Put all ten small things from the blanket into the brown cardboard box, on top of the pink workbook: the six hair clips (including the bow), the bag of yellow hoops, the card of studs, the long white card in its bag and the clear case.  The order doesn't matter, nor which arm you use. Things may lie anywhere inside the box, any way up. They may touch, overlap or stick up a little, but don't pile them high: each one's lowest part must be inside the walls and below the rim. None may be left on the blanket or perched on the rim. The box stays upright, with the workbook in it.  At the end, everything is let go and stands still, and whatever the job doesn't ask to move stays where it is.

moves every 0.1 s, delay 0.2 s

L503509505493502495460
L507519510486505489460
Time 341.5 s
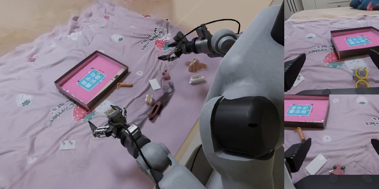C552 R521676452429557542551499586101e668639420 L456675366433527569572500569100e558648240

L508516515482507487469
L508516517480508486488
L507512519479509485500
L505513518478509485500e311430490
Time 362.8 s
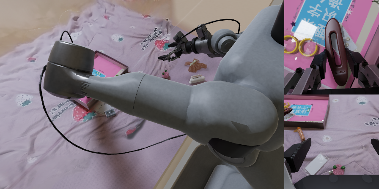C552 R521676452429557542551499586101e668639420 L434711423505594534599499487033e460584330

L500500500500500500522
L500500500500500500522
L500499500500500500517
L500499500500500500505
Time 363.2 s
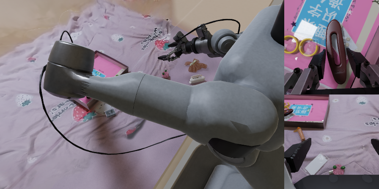C552 R521676452429557542551499586101e668639420 L434711423505594534599499487049e460584330

L501487499
L502475498
L512469485500492500500
L525471472500486500500
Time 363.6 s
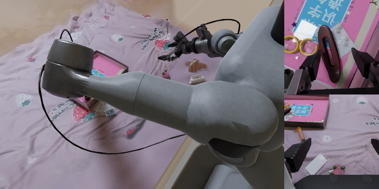C552 R521676452429557542551499586101e668639420 L434706422505594533599499487053e459580325

L545486459500484498500
L553497454501482498500
L553505454500482498500e498494457
L548505461500482498500e500498469
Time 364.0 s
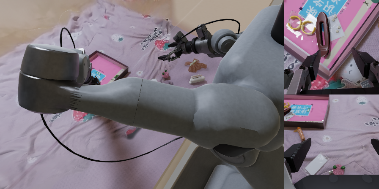C552 R521676452429557542551499586101e668639420 L443700406494594533599501515053e457573310

L536504470500484499500
L528504476500486498500
L517502489500493498500
L508500497
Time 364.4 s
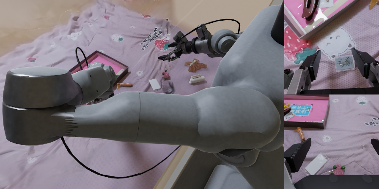C552 R521676452429557542551499586101e668639420 L456701393486594531592500540053e457573298

hold
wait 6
L503510497500498500509
L507519493500497500509
L510526491499499500507
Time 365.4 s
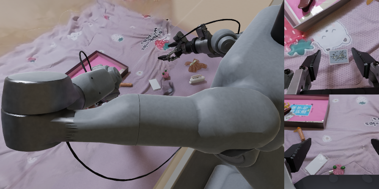C552 R521676452429557542551499586101e668639420 L458702392486594531591499542056e456575297

L508528493
L504523496
L500516497e499514500
L499508499e499509498
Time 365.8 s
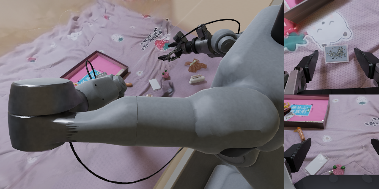C552 R521676452429557542551499586101e668639420 L461712390486594531590500543062e456579299

L499503500
hold
hold
hold
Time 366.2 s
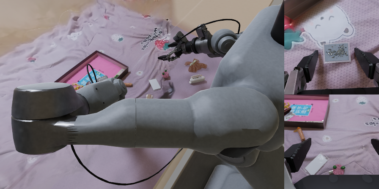C552 R521676452429557542551499586101e668639420 L461714389486594530590500543062e456582299

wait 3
L500501500500500500470
L500501500500499500470
L500500500500499500479
L501500500500500500489
L501500500500500500489
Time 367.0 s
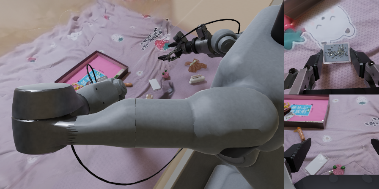C552 R521676452429557542551499586101e668639420 L461714389485594530590500544044e456582299

L501500500500500500489
L500488500
L500476500
L492462512502500501490
L486456523502501502490
L474465540503501503490
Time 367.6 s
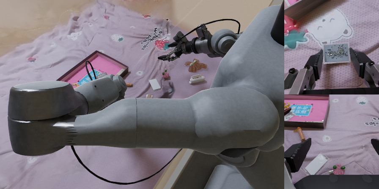C552 R521676452429557542551499586101e668639420 L460706390486594530590500543044e456578299

L465477553503501503490e500499527
L460488556502501503490e500507536
L460495558503501503490
L460499557502501503490
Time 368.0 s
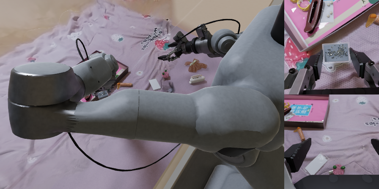C552 R521676452429557542551499586101e668639420 L450696409484593533591501541044e457576307

L459501555502500503490
L459510554502500504490
L461520549502500503490
L474532531
